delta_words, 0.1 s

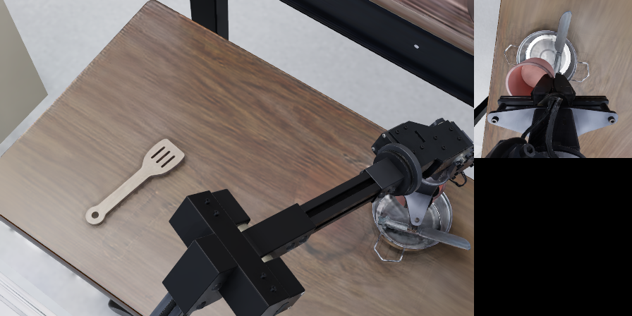R 208 802 345, 3 100 7, -29 8 -95, 6. Camera 904, 0 90 44, 100 0 0

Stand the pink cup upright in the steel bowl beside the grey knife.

R right 13 down 7 near 1 tipaway 0 close 6
